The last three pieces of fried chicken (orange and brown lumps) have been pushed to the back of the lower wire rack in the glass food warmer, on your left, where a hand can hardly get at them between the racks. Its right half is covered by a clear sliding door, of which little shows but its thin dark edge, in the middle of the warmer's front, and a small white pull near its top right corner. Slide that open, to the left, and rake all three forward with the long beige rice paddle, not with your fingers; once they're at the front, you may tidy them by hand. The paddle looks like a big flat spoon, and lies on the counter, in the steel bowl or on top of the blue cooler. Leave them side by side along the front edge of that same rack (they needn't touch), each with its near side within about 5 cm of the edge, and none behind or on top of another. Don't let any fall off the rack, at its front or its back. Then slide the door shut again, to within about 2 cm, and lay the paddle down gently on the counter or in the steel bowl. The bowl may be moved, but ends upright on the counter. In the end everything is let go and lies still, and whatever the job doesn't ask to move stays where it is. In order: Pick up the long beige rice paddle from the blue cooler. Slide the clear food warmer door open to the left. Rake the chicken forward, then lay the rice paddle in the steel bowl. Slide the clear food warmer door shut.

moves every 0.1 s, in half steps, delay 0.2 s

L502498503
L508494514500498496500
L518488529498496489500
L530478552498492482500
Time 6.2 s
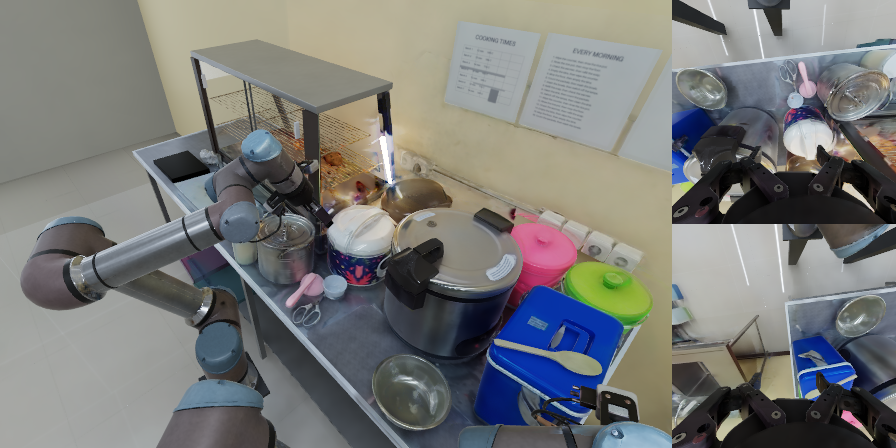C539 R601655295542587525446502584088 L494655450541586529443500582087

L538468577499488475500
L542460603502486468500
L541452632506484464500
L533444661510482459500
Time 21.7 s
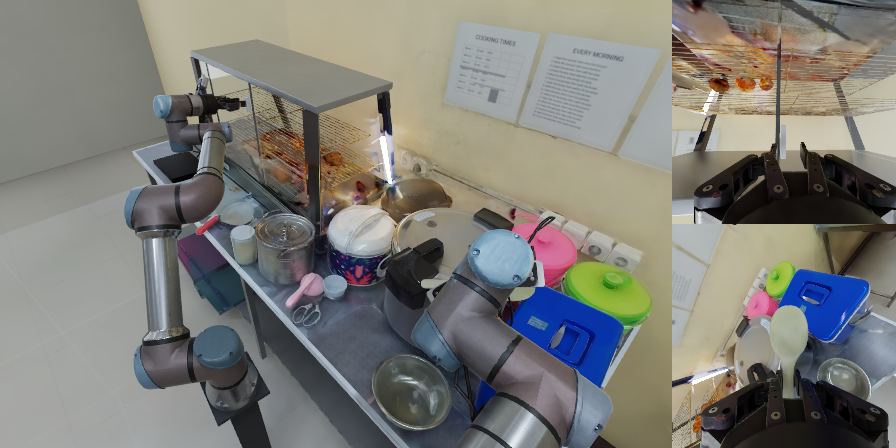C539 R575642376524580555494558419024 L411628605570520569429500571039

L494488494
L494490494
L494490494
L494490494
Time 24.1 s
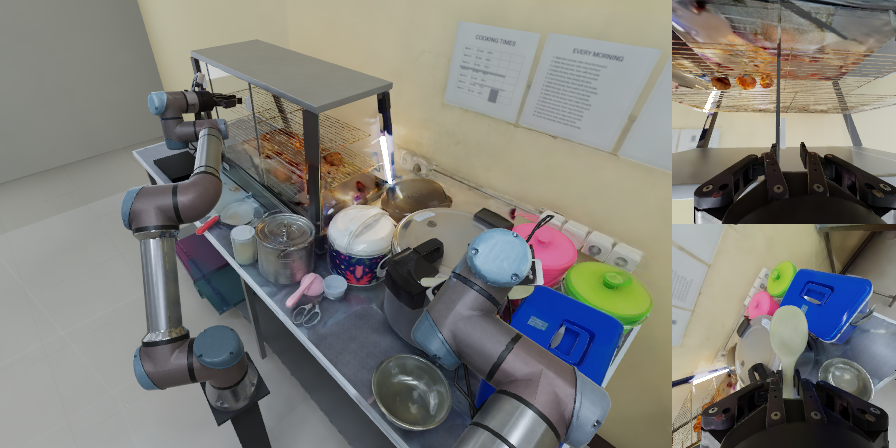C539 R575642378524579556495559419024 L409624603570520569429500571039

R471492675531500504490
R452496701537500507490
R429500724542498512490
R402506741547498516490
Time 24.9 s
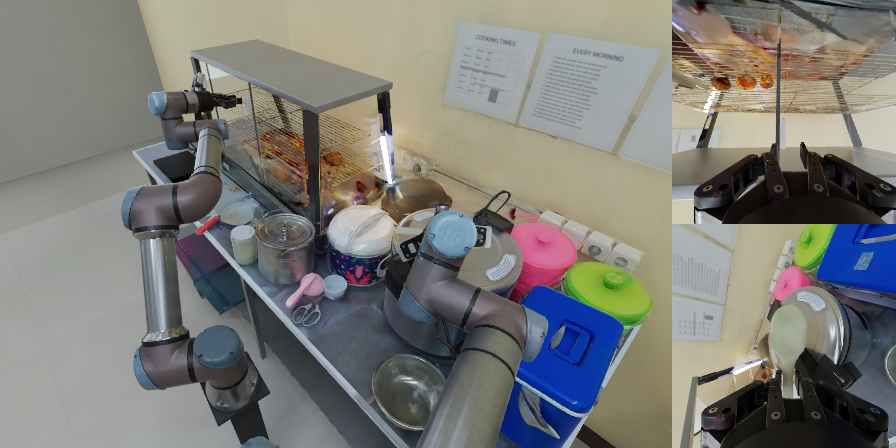C539 R564642420520563576490578438024 L409624603570520569429500571039

R350526668538490524490
R319534668541488529490
R290542659542484533490
R327534623533488527490
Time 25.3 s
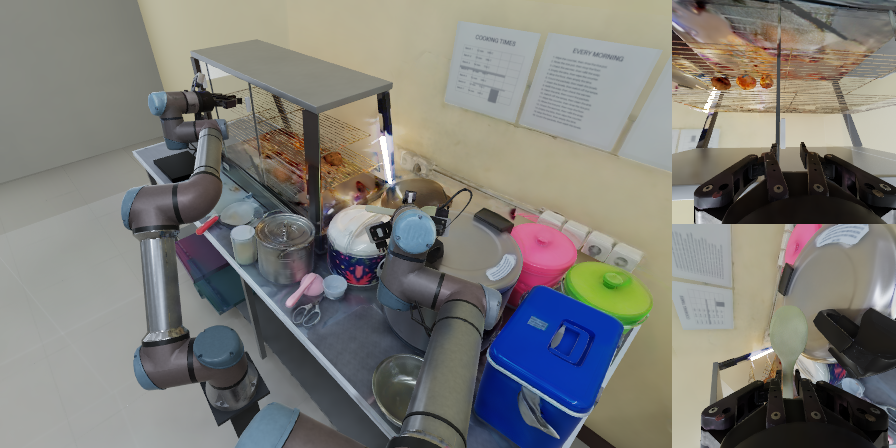C539 R545645445511549587484587453024 L409624603569520569429500571039

R293544622534484533490
R266554611536480539490
R310544584529484532490
R280554577530480538490
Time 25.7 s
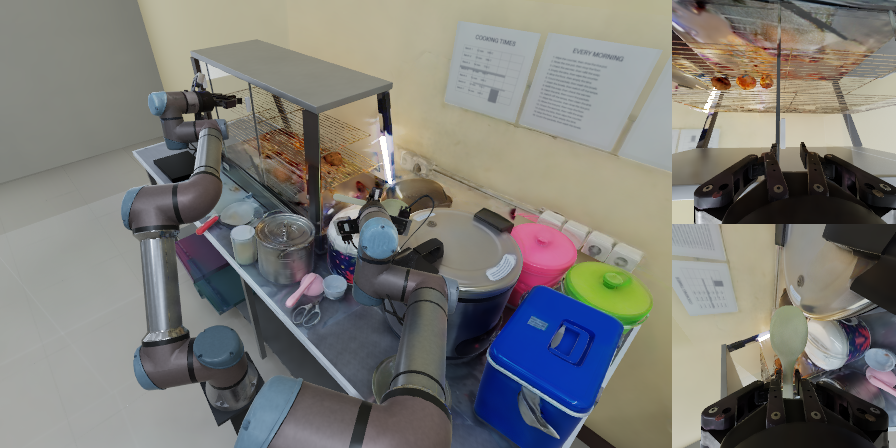C539 R521650461500536593475590466024 L409624603569520569429500571039

R260562561530478541490
R306550544524482532490
R285560531525478536490
R276564518523476537490
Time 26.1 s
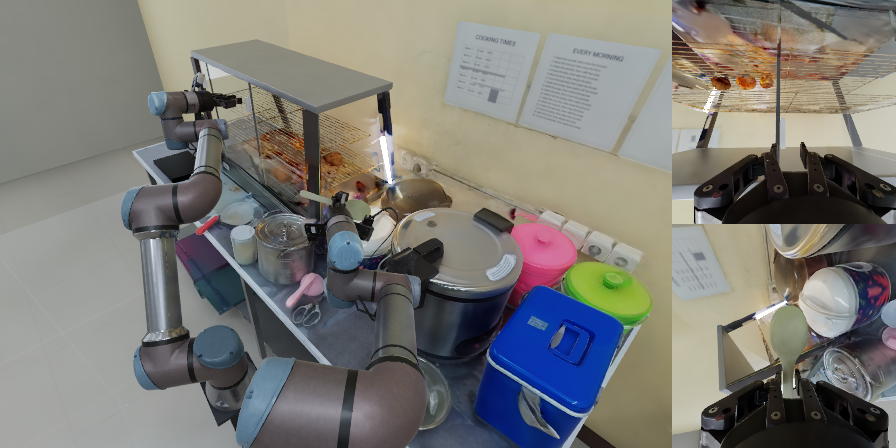C539 R498655470489524596465590474024 L409624603569520569429500571039

R262572503523474542490
R261574490523472542490
R275572478520472540490
R303564471516476534490
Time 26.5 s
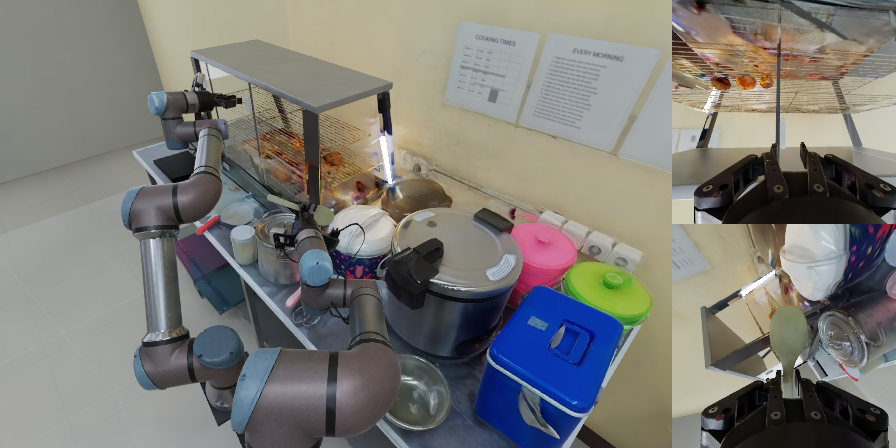C539 R468664472476510597452585479024 L409624603569520569429500571039

R341554471512478528490
R385540474508484521490
R426526482506490513490
R458516488502494508490
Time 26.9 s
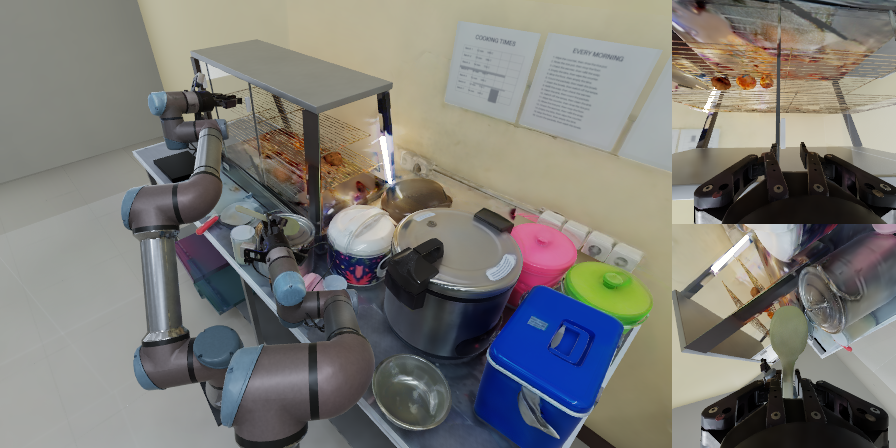C539 R446671469466500594442579479024 L409624603569520569429500571039

R478510495
R489506497
R496504500
R497502502
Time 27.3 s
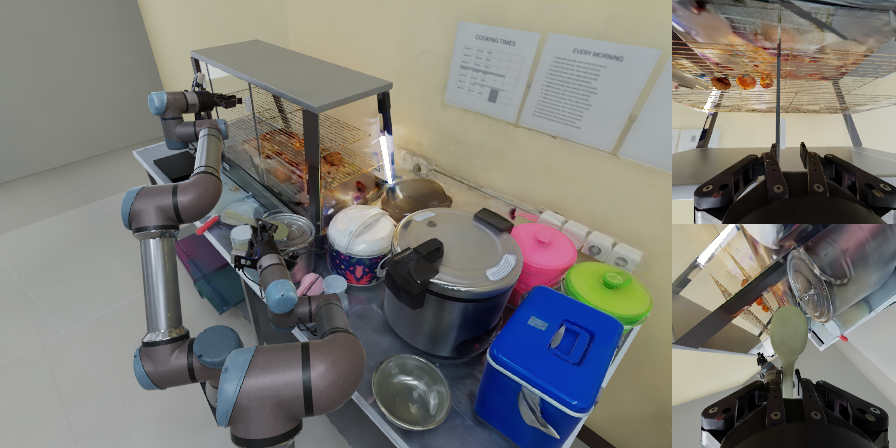C539 R441672468464498593440577479024 L409624603569520569429500571039

hold
hold
hold
hold
hold
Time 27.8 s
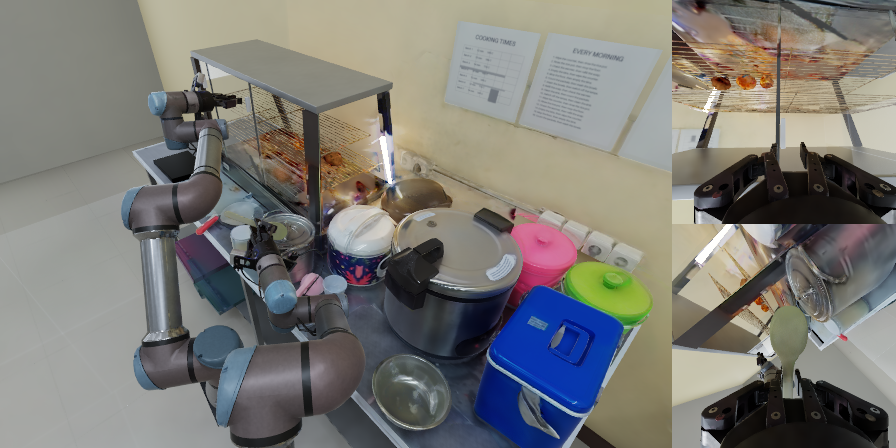C539 R441673468463497593440577479024 L409624603569520569429500571039

hold
L498498497
L494490483499500503500
L489480460497500507500
L485468430494500513500
L479460393493502519500
L478458357490504525500
L478460316487506529500
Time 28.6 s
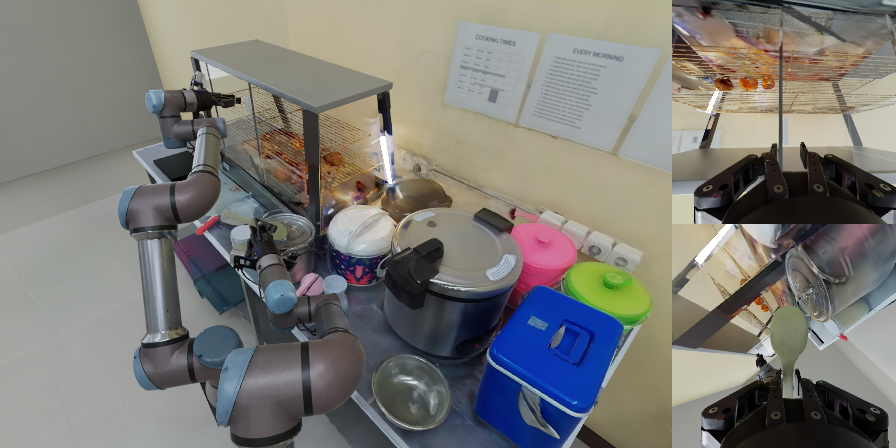C539 R441673468463498593440577478024 L408622598569523569430499571039

L482470276485510533500
L490486239483512534500
L494496288486510527500
L502514262485514526500
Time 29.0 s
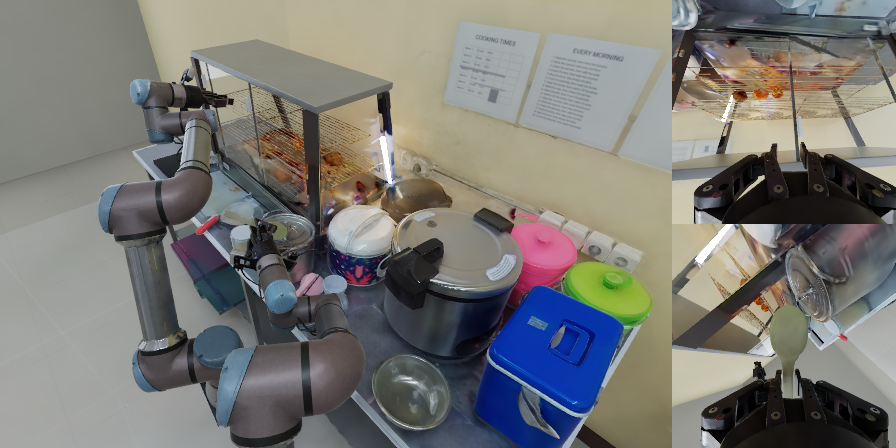C539 R441673468463498593440577478024 L405617575567535565432494573039

L511534235483516527500
L509532286486514520500
L518550250486518520500
L527572223485522521500
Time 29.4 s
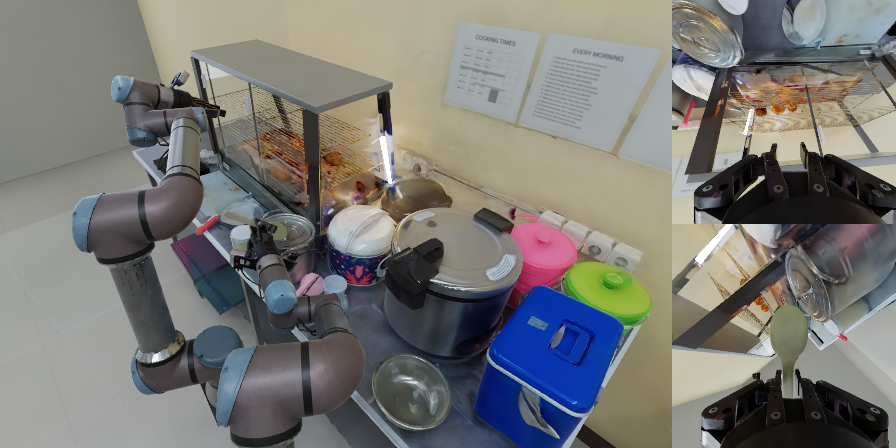C539 R441673468463498593440577478024 L406618550566545560437492577039

L523564274489518516500
L532584246487520517500
L539602232486522516500
L532584285488518512500
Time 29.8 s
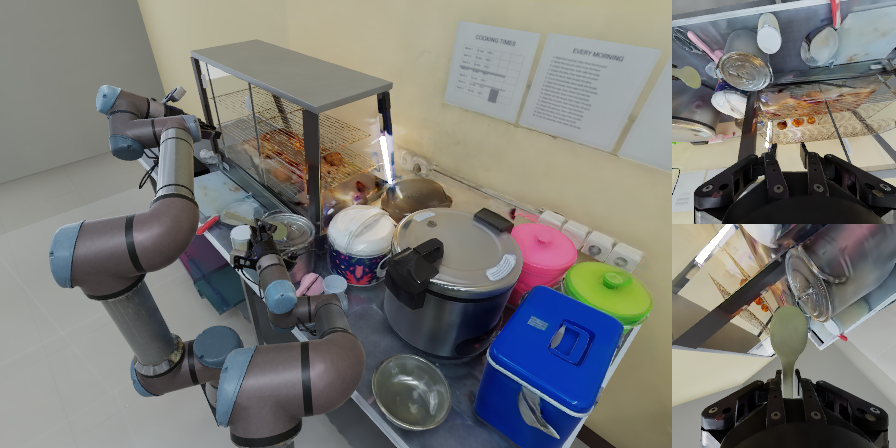C539 R441673468463498593440577479024 L409625517567555551444491583039

L540600271487520510500
L543608272489522509500
L535588321493518507500
L537594320491518505500
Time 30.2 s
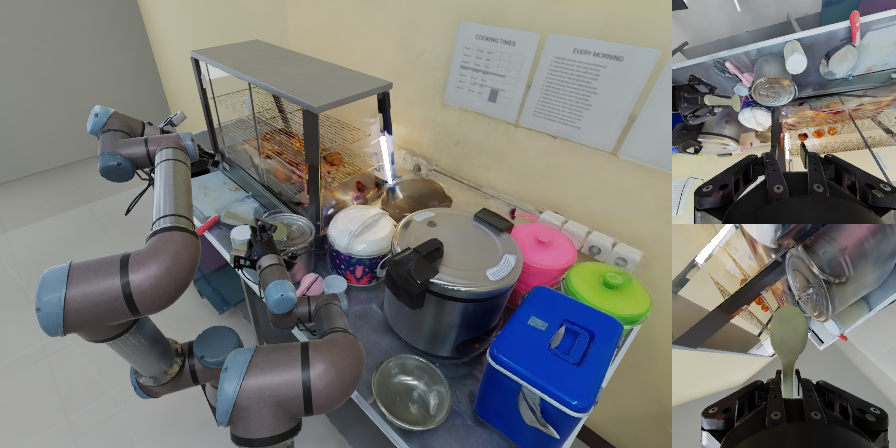C539 R441673468463498593440577479024 L413635493568560543451493587039

L535592335493518504500
L533586351493516504500
L527570380495512503500
L518550419497508502500
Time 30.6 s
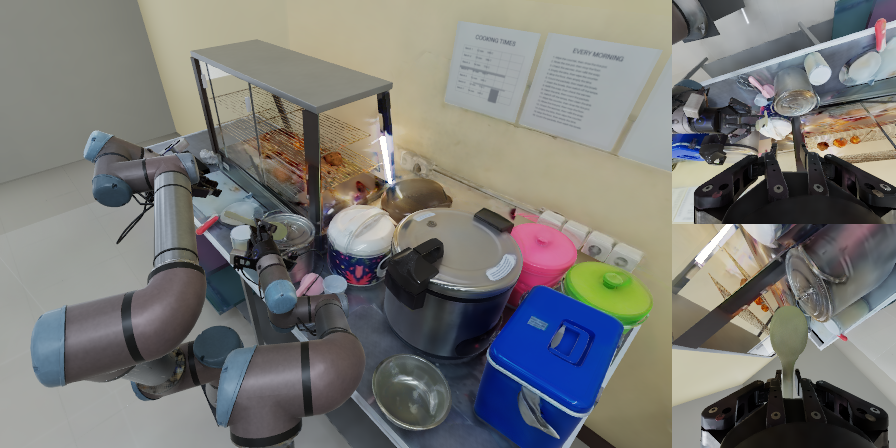C539 R441673468463498593440577479024 L417646470569563536458495591039

L510530452
L505518474
L502510487
L500506493
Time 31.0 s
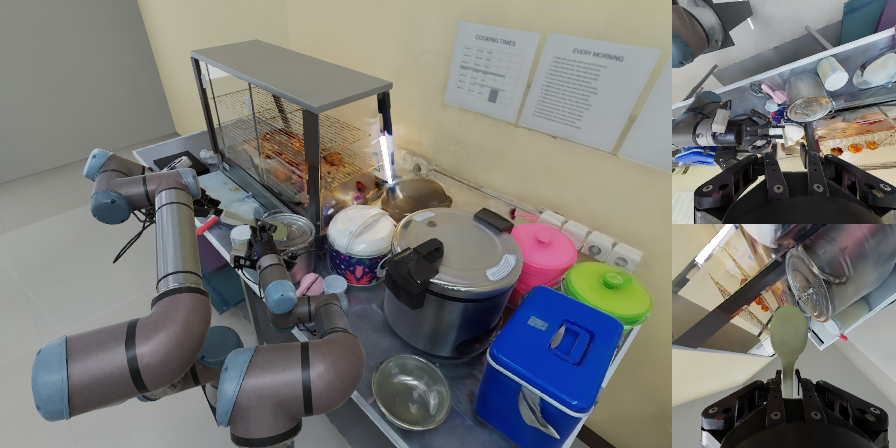C539 R441673468463498593440577479024 L420653459570564532462496592039

L501504497
hold
hold
hold
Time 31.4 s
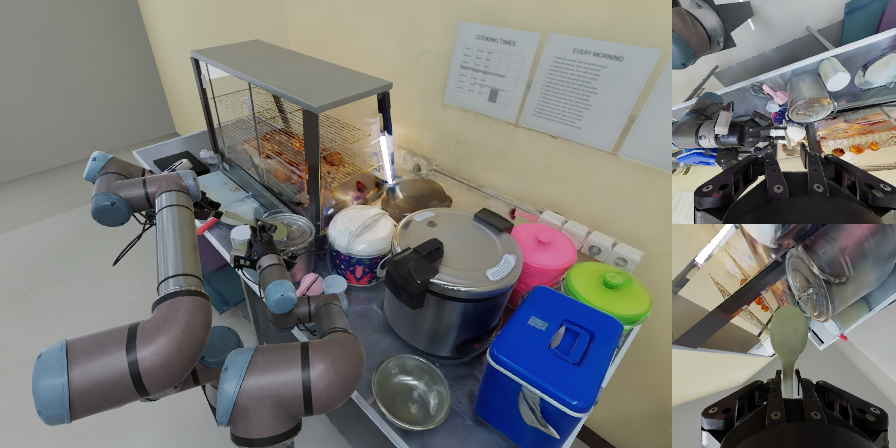C539 R441673468463498593440577479024 L420653458570564531462496593039

hold
hold
L508506505499502498487
L514512508497502499487
L514512508497502499487
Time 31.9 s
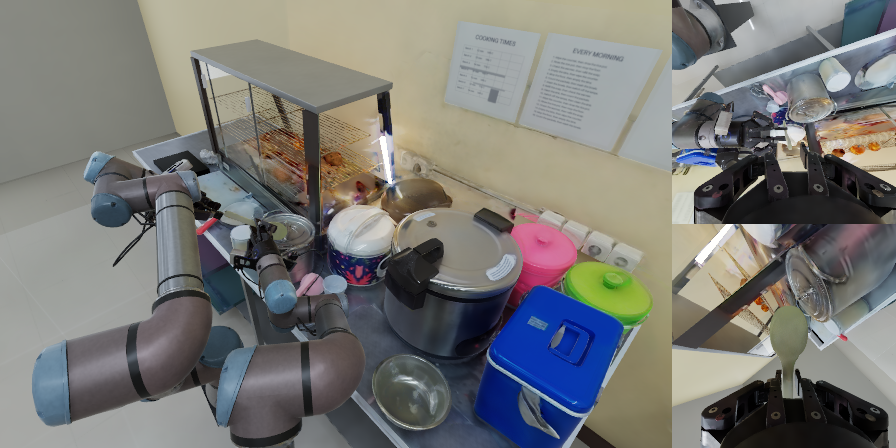C539 R441673468463498593440577479024 L420654458570564531462496593039

L517516508
L518518510497502499500
L520520509
L520520509497504499500
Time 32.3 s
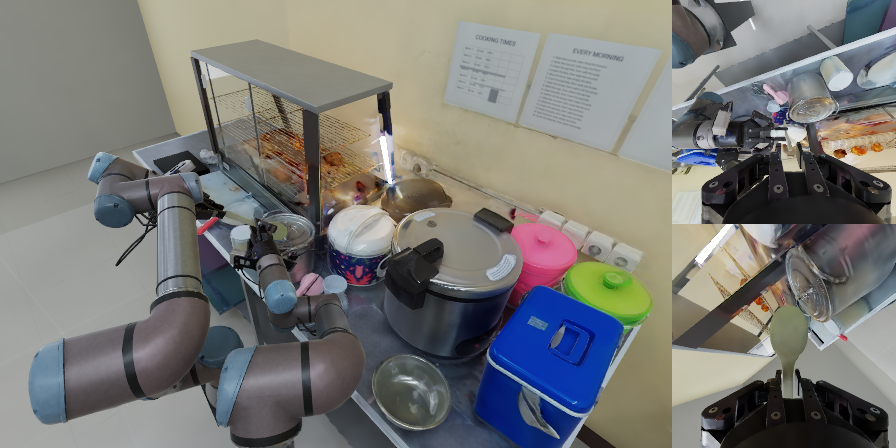C539 R441673468463498593440577479024 L422655459570564530463497593026

L520518509
L519518507
L516516507
L514516508
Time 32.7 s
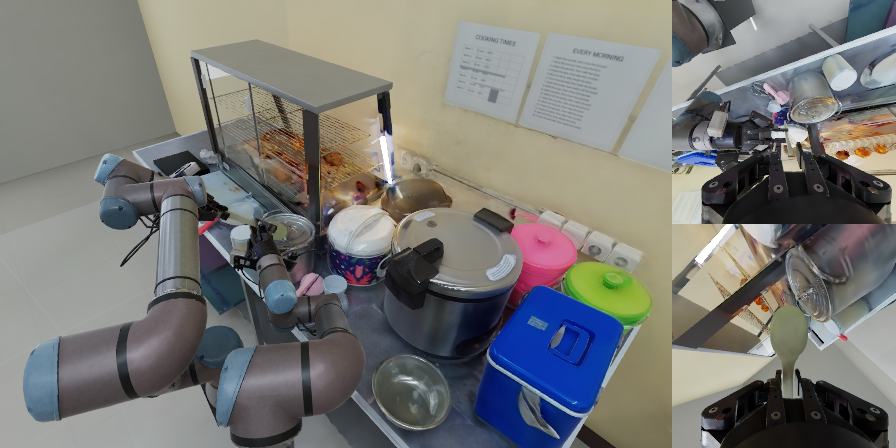C539 R441673468463498593440577479024 L424657460571565529464498593026

L513514506499502498500
L513512506
L512510504
L510508505
